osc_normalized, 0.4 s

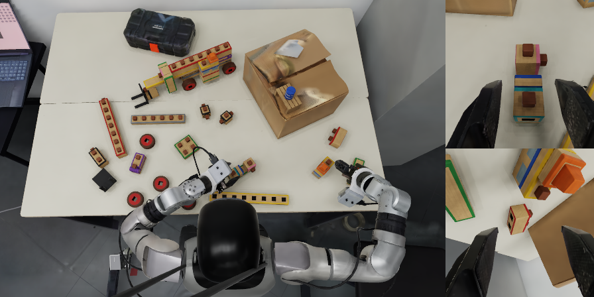R 259 -363 107, 57 11 -81, 31 89 34, 55. L 260 -22 83, 46 -74 -50, -85 -52 -1, 45. Camera 14 3 1034, 32 0 -95, -2 -100 -1

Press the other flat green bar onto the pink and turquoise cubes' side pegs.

[0.028, -0.168, -0.137, -0.173, 0.261, 0.012, -0.35, 0.000, 0.000, 0.000, 0.000, 0.000, 0.000, -0.14]
